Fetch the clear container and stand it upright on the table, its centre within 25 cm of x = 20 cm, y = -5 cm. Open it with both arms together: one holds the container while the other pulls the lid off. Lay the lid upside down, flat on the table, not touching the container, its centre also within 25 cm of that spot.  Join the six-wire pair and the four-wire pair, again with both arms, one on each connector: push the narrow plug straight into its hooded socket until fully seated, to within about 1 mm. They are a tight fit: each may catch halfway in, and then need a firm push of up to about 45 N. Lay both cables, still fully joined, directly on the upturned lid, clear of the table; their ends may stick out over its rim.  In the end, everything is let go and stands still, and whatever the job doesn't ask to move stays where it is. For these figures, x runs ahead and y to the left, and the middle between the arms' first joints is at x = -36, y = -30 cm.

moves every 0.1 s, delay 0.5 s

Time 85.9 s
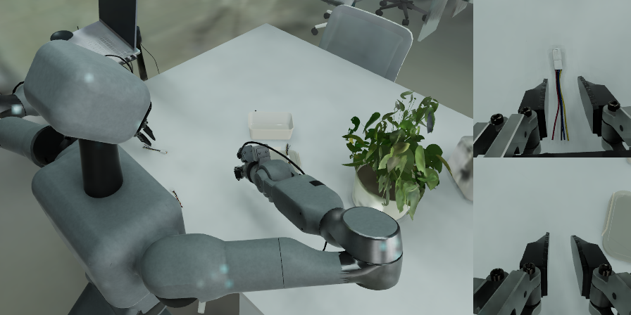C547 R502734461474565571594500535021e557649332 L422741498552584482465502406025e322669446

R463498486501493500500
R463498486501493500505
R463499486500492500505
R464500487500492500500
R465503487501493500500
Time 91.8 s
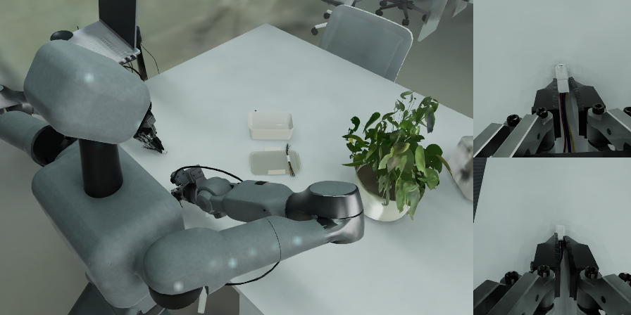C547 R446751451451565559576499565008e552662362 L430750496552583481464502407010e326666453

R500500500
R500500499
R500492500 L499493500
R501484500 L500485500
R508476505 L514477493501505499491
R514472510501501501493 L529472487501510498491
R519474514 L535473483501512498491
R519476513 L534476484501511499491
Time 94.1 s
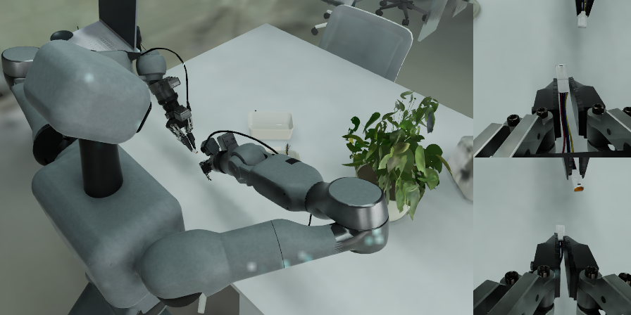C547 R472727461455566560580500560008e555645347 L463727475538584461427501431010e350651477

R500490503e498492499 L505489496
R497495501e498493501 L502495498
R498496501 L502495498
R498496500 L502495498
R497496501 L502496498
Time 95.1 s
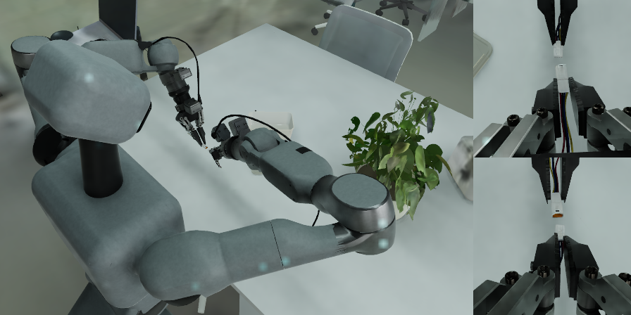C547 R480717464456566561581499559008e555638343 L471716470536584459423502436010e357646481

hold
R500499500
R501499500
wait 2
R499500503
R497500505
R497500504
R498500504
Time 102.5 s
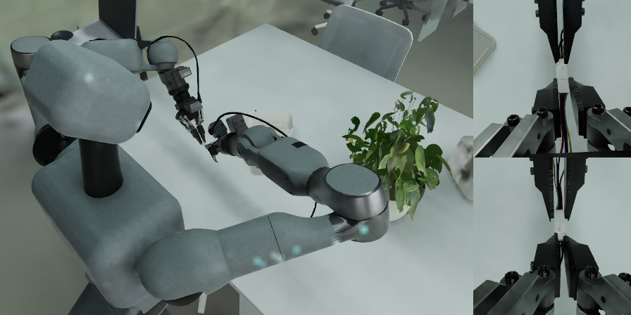C547 R476717469453563562579499561008e554638348 L471716471536584460423502436009e357646481

L499501502
hold
hold
hold
L495489506
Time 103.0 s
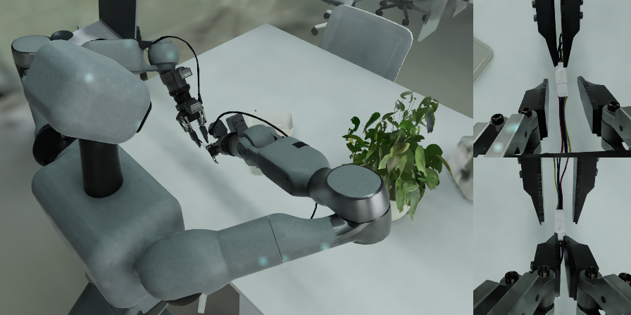C547 R477716467454564561580500560008e554637347 L471716469536584459422502437025e357645481

L490478512
R513507504500506500493 L490470518
R526514509500511500493 L490470518
R529518508499511500493 L491472516
R530519508499511500493 L496483511
R532518509500512500493 L500493505
R530519508499512500493 Le499492498
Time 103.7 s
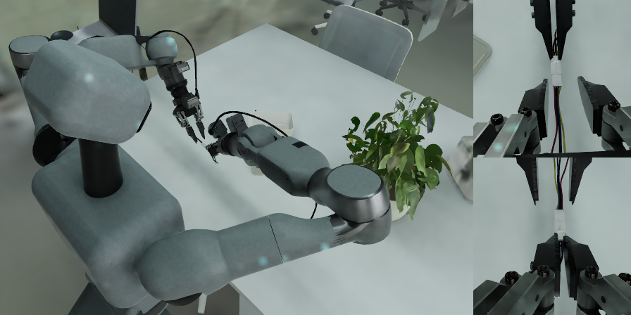C547 R478716468455564562581500559008e554637346 L468711471535584457422500437025e356645480

R530519508499512500493 Le499491497
R531519509499512500493
R530519508499512500493
R530519509499512500493
R531519509500512500493
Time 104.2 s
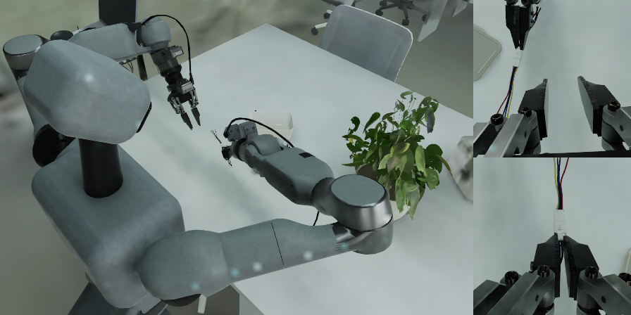C547 R492723472469564570591499541008e555642344 L465703476536583458423501437025e354645479

R530519508500511500493
R527521507499511500493
R524520507499511500493 Le500492498
R519519505499509500493 Le500491498
R512518503499505500493
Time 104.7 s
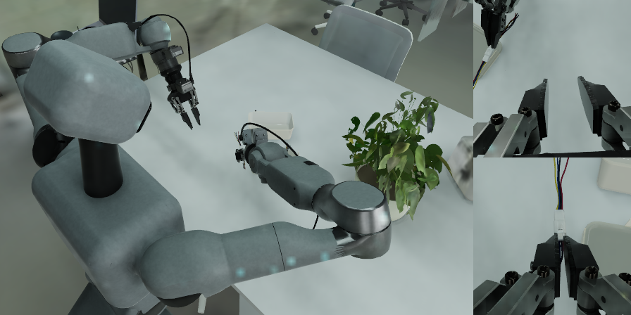C547 R507731476485565575598499521008e556647345 L465703476536584458423502437025e354643479

R507517502
R505516501
R502510500
R500509499
R500508499
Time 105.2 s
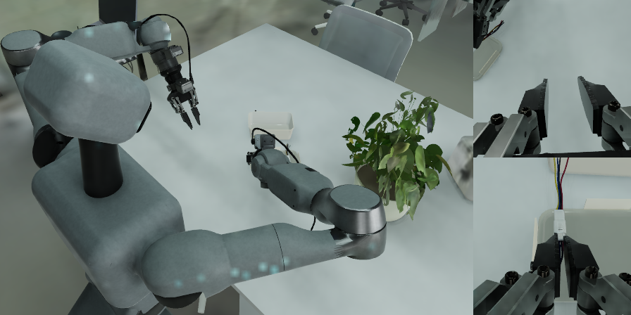C547 R519739480498565576600499504008e556652347 L465702476536584459423502437025e354641478

R500510499 Le500491498
R500508500 Le500490497
R499508499
R500508499
R500508499
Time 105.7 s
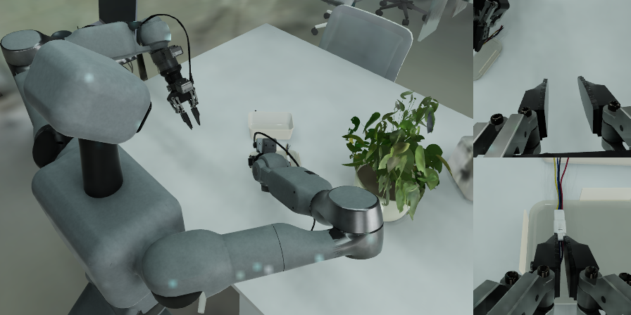C547 R521744480499565576600499502008e556654349 L465702476536584458423502437025e354640478

R500507500
R499505499
R499503499 Le500494498
R500502499 Le500494498
R499502499
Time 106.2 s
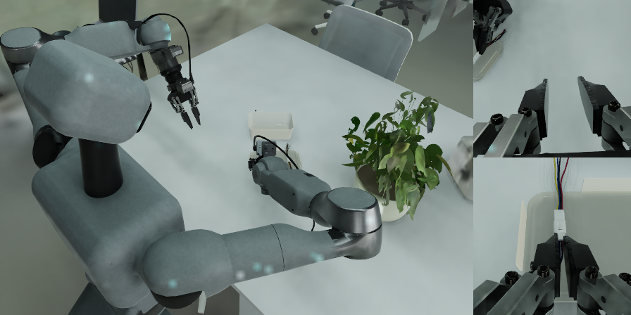C547 R521747480499565576600499502008e556656350 L465702476536584459422502437025e355638478

R499502499
hold
hold
hold
hold
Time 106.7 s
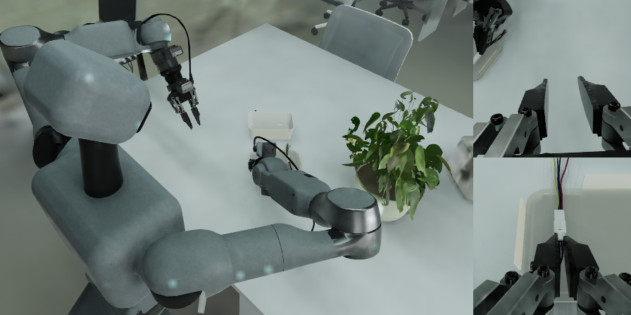C547 R521748480499565576600499502008e556656350 L465702476536584459423502437025e355637478

hold
R500500500500500500515
R500500500500500500515
R500500500500500500512
hold
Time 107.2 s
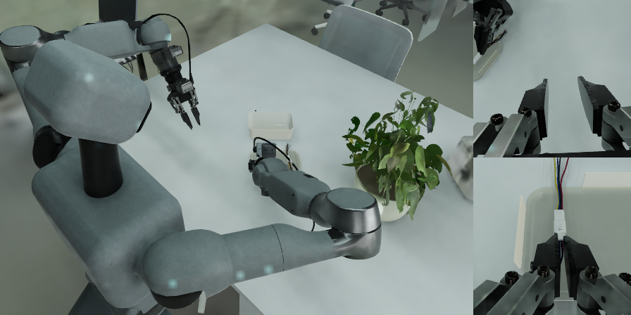C547 R521748480499565576600499503008e556656350 L465702476536584458423502437025e355637478

hold
hold
hold
R500491497
R500481494
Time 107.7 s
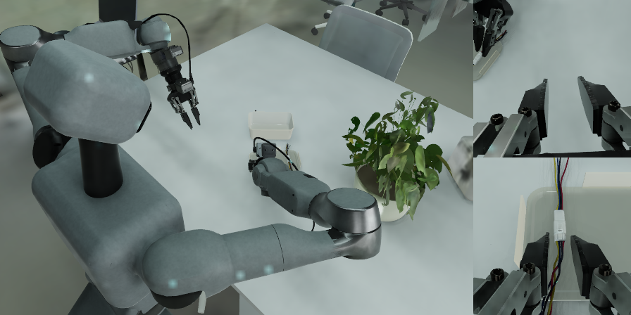C547 R521748480499565576600499503021e556656350 L465702476536584459423502437025e355637478

R502474493
R502471493
R502464487
R501457483
R501452481
R500452480
R500470489
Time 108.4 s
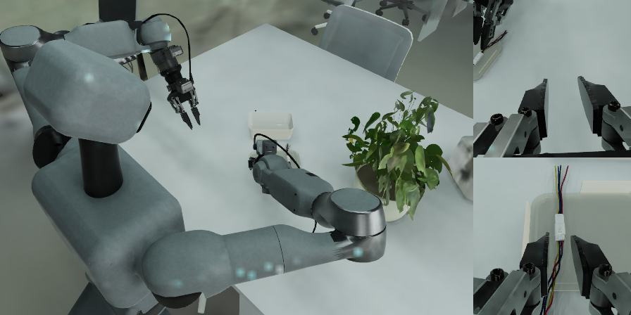C547 R521742477498566575600499503021e556652345 L465702476536584459423502437025e355637478

R500487498
hold
hold
hold
hold
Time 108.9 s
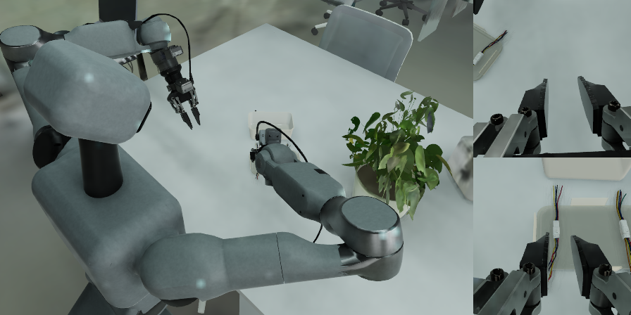C547 R521723468499566575600499503021e557644333 L465702476536584459423502437025e355637478

hold
hold
hold
hold
hold
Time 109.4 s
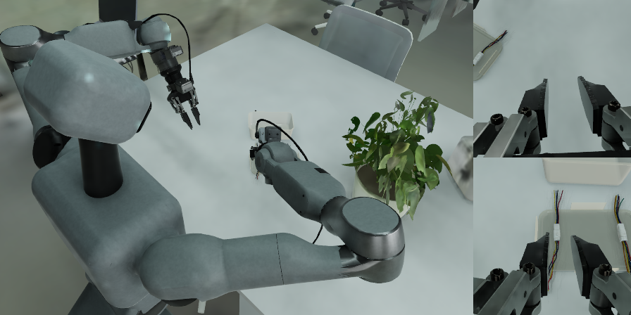C547 R521722468498565576600499503021e557643332 L465702476536584459423502437025e355637478

hold
hold
hold
hold
hold
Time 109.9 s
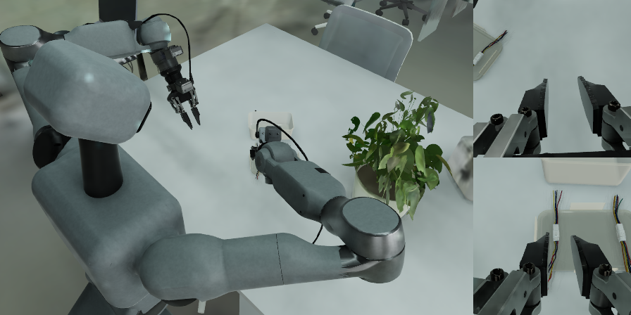C547 R521721468499565576600499503021e557642332 L465702476536584459423502437025e355637478

done
